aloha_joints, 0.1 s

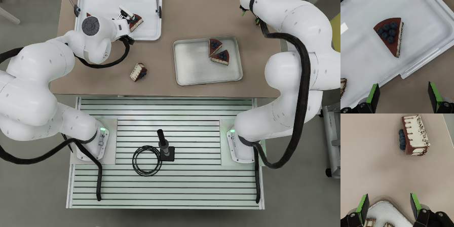R joints 4 2 -4 -122 1 124 33, 550 -404 107, 0 -1 -100, -51 -86 0, 74. L joints -21 -15 -2 -158 -1 171 13, 461 222 75, 42 -17 -89, -53 -84 -9, 87. Camera -168 -22 1148, 21 1 -98, 2 -100 0
[-0.358, -0.267, -0.028, -2.752, -0.011, 2.976, 0.230, 0.99, 0.067, 0.038, -0.067, -2.121, 0.011, 2.172, 0.573, 0.84]

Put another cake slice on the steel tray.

[-0.358, -0.267, -0.028, -2.752, -0.011, 2.976, 0.230, 0.99, 0.015, 0.142, -0.106, -1.996, 0.034, 2.146, 0.391, 0.85]
